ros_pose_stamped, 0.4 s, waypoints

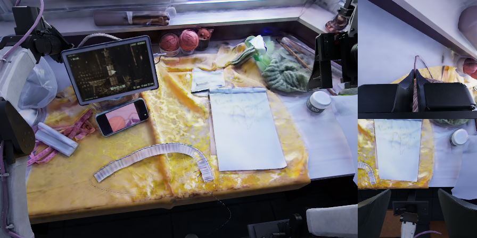R 275 -373 311, 50 1 -86, -1 -100 -2, 87. L 660 268 93, 74 -20 -65, 29 -77 57, 3. Camera 1 0 711, 49 -8 -87, -13 -99 2
right_pose: {position: {x: 0.2750, y: -0.3728, z: 0.3109}, orientation: {x: -0.966, y: 0.008, z: -0.260, w: 0.007}}
right_gripper: {position: 0.0870}
left_pose: {position: {x: 0.6597, y: 0.2680, z: 0.0925}, orientation: {x: 0.870, y: 0.257, z: 0.357, w: 0.221}}
left_gripper: {position: 0.0028}

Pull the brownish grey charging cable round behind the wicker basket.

right_pose: {position: {x: 0.2751, y: -0.3727, z: 0.3110}, orientation: {x: -0.965, y: 0.008, z: -0.260, w: 0.007}}
left_pose: {position: {x: 0.6578, y: 0.2664, z: 0.0896}, orientation: {x: 0.872, y: 0.260, z: 0.351, w: 0.222}}
left_gripper: {position: 0.0000}
